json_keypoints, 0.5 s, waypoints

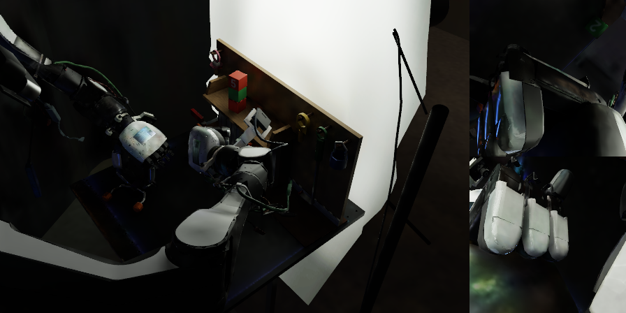R 512 -31 118, 42 11 -90, 25 -97 0, 48, tips 36 107 66, 38 33 73, 24 73 2, 39 70 -12, 51 69 -27. L 355 142 12, -39 -18 -90, 47 -88 -3, 17, tips 12 -96 85, 10 -53 86, 14 -77 23, 30 -77 13, 48 -76 3. Camera 55 -595 775, 47 58 -67, 77 -63 0
{"right": {"points": [461.4, -44.3, 226.5, 503.3, 2.0, 118.6, 520.6, -63.6, 118.4], "thumb": [36.0, 107.1, 66.3], "index": [38.0, 33.5, 73.3], "middle": [23.8, 72.7, 2.4], "ring": [38.6, 70.3, -11.7], "little": [51.5, 68.6, -27.1]}, "left": {"points": [401.7, 163.5, 120.2, 363.7, 125.8, 11.3, 346.4, 158.3, 12.3], "thumb": [12.0, -95.9, 85.3], "index": [10.4, -52.7, 85.7], "middle": [13.9, -77.0, 23.3], "ring": [30.5, -76.7, 13.0], "little": [48.3, -75.7, 3.4]}}

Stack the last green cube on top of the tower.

{"right": {"points": [467.7, -69.9, 185.3, 506.9, -20.3, 76.7, 525.9, -92.3, 76.2], "thumb": [36.1, 106.5, 66.3], "index": [38.0, 33.4, 73.3]}, "left": {"points": [401.5, 161.4, 118.4, 359.5, 131.8, 9.5, 350.2, 149.4, 10.1], "thumb": [11.9, -96.8, 85.5], "index": [10.4, -52.0, 86.0]}}
